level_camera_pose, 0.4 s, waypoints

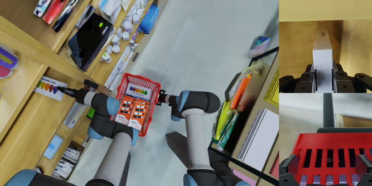R 146 1460 127, -60 77 19, -31 -1 -95, 73. L -380 803 106, -93 23 30, 21 97 -7, 15. Camera 889, 0 99 11, 100 0 0
R536865282440577519469499405073 L405701277407523530521597493015

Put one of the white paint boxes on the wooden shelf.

R536865282439577519469499405073 L404704277407523530522597493000
